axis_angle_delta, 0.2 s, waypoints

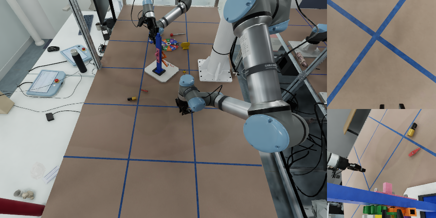R 487 -31 249, -24 81 -54, 51 -36 -78, 18. L 279 486 71, -2 -2 -100, -60 80 -1, 23. Camera 383 1114 1006, 2 -57 -82, -100 -4 0

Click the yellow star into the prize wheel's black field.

right position: 0.6 -1.5 1.0; rotation: 0.52 -0.05 -0.85 0.6; gripper: 1.7
left position: 0.1 0.0 0.0; gripper: 2.3
